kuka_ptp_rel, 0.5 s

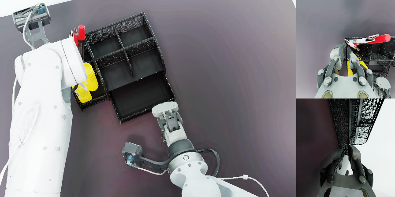R joints -79 -68 40 -88 -151 1 43, 449 -98 32, 93 5 -35, 35 2 94, 12. L joints 41 -99 -72 -56 86 26 -68, 602 102 98, 47 5 -88, 12 -99 1, 3. Camera 221 0 914, 28 -8 -96, -26 -97 0

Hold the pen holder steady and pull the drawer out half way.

R: PTP_REL {A1 0.00, A2 1.59, A3 0.83, A4 -6.22, A5 1.06, A6 -4.71, A7 1.79}
L: PTP_REL {A1 0.04, A2 0.03, A3 0.22, A4 -0.63, A5 0.24, A6 0.51, A7 -0.81}
L: GRIP(21.6)
